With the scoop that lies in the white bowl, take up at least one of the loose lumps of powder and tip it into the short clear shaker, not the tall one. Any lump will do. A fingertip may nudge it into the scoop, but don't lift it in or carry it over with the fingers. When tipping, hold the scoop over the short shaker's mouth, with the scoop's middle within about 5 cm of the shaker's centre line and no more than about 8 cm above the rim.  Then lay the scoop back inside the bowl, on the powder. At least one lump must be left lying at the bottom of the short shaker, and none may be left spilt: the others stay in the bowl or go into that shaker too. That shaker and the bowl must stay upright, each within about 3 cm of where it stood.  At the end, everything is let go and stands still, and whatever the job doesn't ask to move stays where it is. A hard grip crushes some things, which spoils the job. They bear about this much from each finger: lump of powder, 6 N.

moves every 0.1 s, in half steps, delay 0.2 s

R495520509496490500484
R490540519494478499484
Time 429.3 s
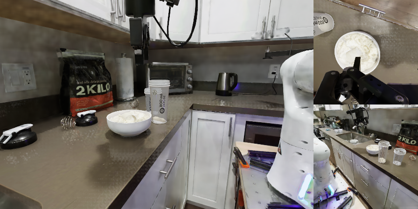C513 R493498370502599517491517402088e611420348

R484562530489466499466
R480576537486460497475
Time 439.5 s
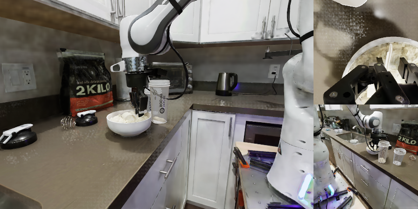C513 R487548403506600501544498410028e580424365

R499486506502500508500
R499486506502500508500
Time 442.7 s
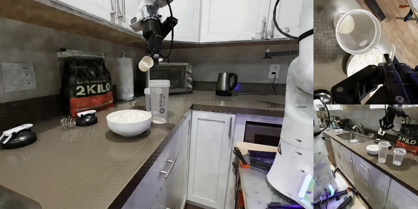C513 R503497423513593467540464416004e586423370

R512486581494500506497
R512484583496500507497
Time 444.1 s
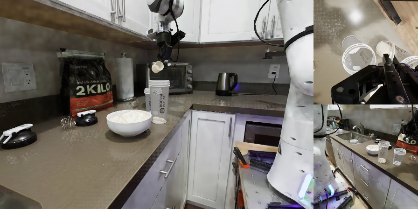C513 R514501467505595470541471414004e577432388

R465526511507498513497
R469520504505498512497
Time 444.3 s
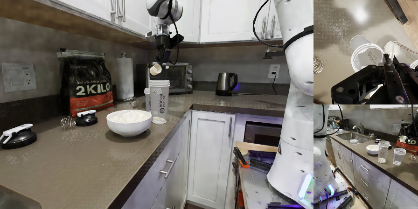C513 R512505470503596473542474413004e576433389

R470516500503498511497
R471512498503500511497
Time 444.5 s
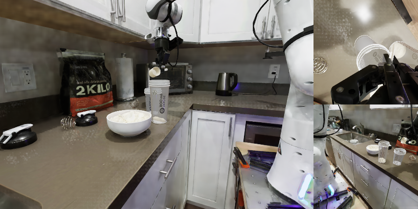C513 R511508472501597475542477412004e575433389

R472512497503500511497
R474510498503500511497
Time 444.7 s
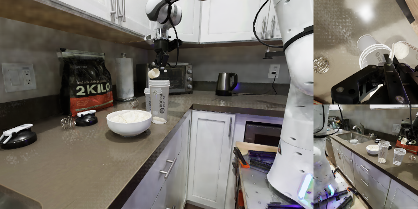C513 R510509472500597476543478412004e575433389

R475510496503500511497
R476506494502500510497
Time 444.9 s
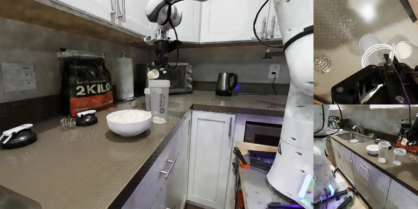C513 R509511473499597477542480412004e575433389

R479502493501498507497
R481496490501498507497
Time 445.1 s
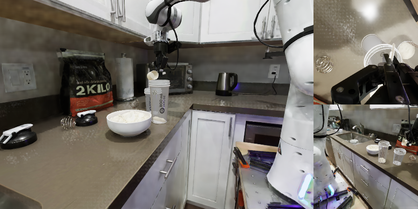C513 R508512474498598478543481412004e575433389

R482492491501498507497
R482492491501500507497
